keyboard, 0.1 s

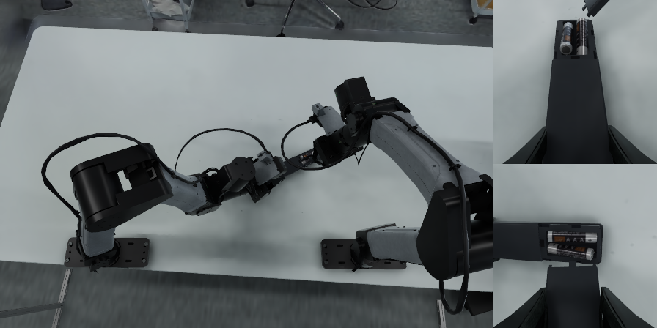R 188 747 283, -25 97 4, 87 21 44, 37. L 78 805 256, 77 51 38, 44 1 -90, 38. Camera 817, 0 94 33, 100 0 0

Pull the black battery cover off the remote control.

R> x17 L> x38
